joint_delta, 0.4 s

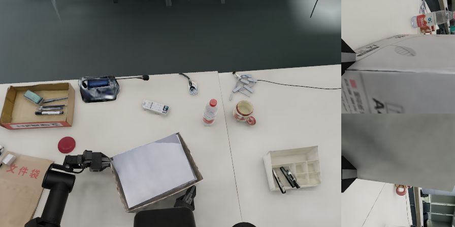R joints 28 -10 45 -100 6 -17 -77, 240 -117 69, 84 -51 -18, -51 -86 2, 0. L joints -10 44 -22 -71 22 -20 -77, 379 227 65, 4 -92 -39, -100 -4 -2, 0. Camera 77 -30 1325, 39 0 -92, -4 -100 -2

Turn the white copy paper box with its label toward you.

R483494495490489509521500 L548514508465512498520500
